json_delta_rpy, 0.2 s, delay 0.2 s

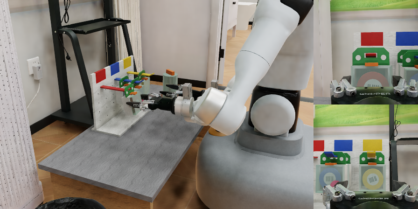R 481 -91 393, 99 6 11, 6 -100 0, 91. L 529 133 412, 100 6 0, 6 -100 0, 76. Camera -23 1165 877, 36 -85 -38, -92 -39 0

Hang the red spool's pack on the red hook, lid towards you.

{"right": {"position": {"x": -0.8, "y": -0.2, "z": 0.0}, "grip": 0.91}, "left": {"position": {"x": 0.0, "y": 0.1, "z": 0.0}, "grip": 0.62}}
